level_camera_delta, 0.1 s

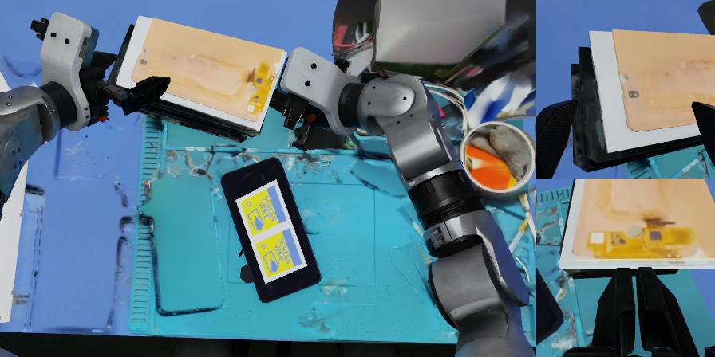R -15 654 216, -80 55 25, 31 2 95, 2. L -175 632 252, 55 61 57, 83 -30 -47, 82. Camera 704, -3 98 18, 100 3 0

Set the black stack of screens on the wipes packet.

R476466496505493507501 L538471494501512489500
